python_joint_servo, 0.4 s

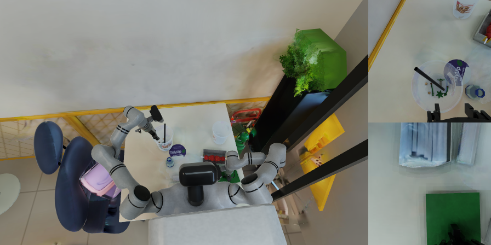R joints 37 77 -149 -122 -128 -82 165, 182 -231 28, 1 -7 -100, 99 11 1, 12. L joints -62 -70 103 77 98 100 -153, 412 186 248, 17 -18 -97, -93 -37 -9, 51. Camera -148 41 1277, 52 -3 -85, -9 -100 -2
right.servo_j([0.644, 1.346, -2.604, -2.125, -2.236, -1.435, 2.873])
right.gripper.move(0.012)
left.servo_j([-1.088, -1.226, 1.804, 1.337, 1.719, 1.738, -2.666])
left.gripper.move(0.051)

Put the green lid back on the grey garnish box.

right.servo_j([0.785, 1.242, -2.429, -2.229, -1.974, -1.568, 2.965])
right.gripper.move(0.000)
left.gripper.move(0.052)
